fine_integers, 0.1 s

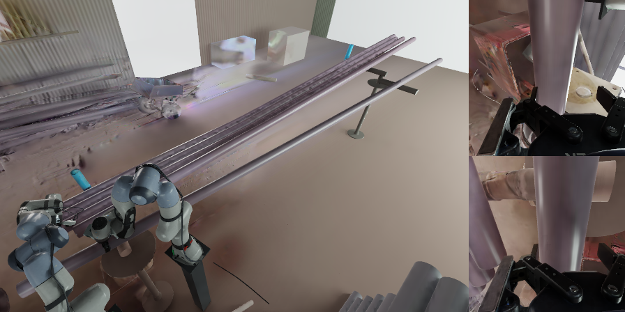R 376 24 -122, 37 8 -93, -90 28 -34, 88. L 534 236 -88, -57 54 -61, -64 16 75, 88. Camera -697 109 1242, 44 -60 -67, -81 -59 0
37562,2386,-12200,-16810,22148,-2350,8800,53394,23601,-8804,14295,-22258,-12562,8793

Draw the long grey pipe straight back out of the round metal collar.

36520,1772,-10832,-16837,22010,-2294,8800,55376,24078,-7499,13629,-22655,-13464,8800
